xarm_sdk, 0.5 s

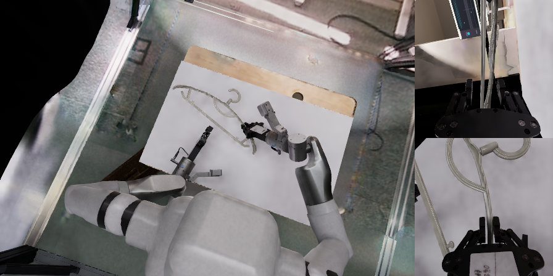R 409 -1 86, 25 70 -67, 76 -57 -31, 11. L 335 130 115, 98 -22 2, 7 20 -98, 36. Camera 103 52 1159, 19 7 -98, 33 -94 0
right.set_servo_cartesian([408.6, -0.9, 86.5, -155.0, -42.6, 35.9])
right.set_gripper_position(137)
left.set_servo_cartesian([335.5, 130.4, 114.7, -88.7, 12.0, -102.2])
left.set_gripper_position(434)

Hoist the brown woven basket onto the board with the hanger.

right.set_servo_cartesian([408.8, -0.6, 86.7, -155.0, -42.7, 35.9])
right.set_gripper_position(0)
left.set_servo_cartesian([368.2, 123.8, 116.9, -88.5, 12.0, -102.5])
left.set_gripper_position(378)
